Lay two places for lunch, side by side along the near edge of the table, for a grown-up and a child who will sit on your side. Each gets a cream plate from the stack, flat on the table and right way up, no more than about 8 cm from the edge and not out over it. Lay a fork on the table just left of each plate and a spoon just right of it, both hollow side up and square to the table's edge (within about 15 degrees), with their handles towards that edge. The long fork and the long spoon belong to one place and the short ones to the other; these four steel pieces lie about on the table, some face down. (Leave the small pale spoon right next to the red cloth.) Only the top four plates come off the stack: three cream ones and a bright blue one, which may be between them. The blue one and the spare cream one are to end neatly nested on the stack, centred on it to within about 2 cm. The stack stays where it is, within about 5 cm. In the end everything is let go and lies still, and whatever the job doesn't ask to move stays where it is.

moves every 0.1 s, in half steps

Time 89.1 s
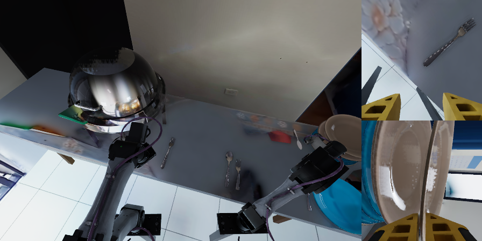C550 R701673358584519551516402509002 L467665335505591541578471555036

R502490500504500496499
hold
hold
hold
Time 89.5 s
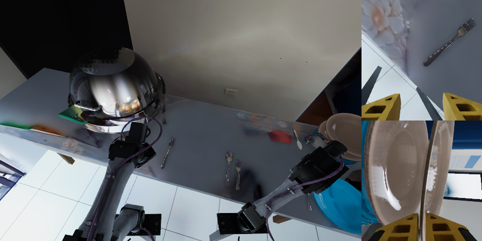C550 R701672358584517551515401508002 L467665335505591541578471555036

hold
R500506502
R500506502
R500508500
R500508500
R480490505498496502499
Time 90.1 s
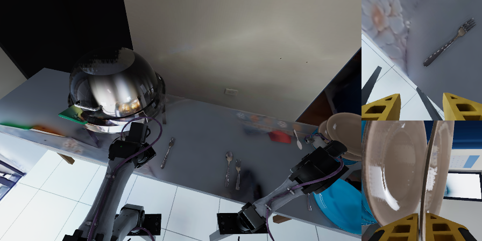C550 R701671358584517551515401508002 L467665335505591541578471555036

R459472511498492502499
R411450514496482502499
R371422518496474502499
R343418518496468500499
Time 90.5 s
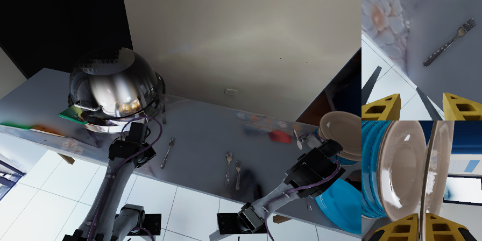C550 R688665358581518556515402509002 L467665335505591541578471555036

R333432517494464502499
R330468509488464505499
R330500503483466511499
R329522497481466511499
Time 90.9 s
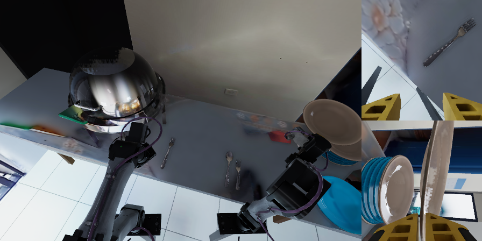C550 R661654358571515569511401510002 L467665335505591541578471555036

R331528493479466511499
R331534489481466511499
R333536485481468509499
R332546481479468509499
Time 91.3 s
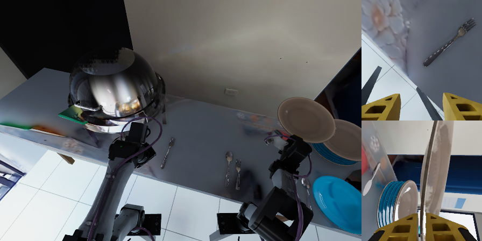C550 R633653357557517580510401514002 L467665335505591541578471555036

R336554474477472510499
R344566468477476510499
R351574461475480510499
R361584457473484510499
